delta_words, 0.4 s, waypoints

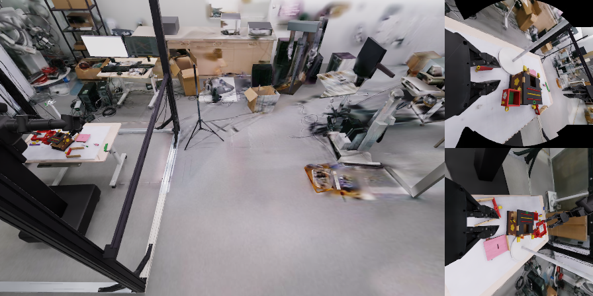R -1518 1512 1533, -69 71 17, 24 0 97, 20. L -1928 1572 1649, 76 61 23, 4 30 -95, 38. Camera 1713, 0 74 67, 100 0 0

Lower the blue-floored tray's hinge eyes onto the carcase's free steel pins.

R near 1 tipaway 0 open 1 L left 3 down 31 away 31 tipnear 9 ccw 5 tipleft 9 close 9
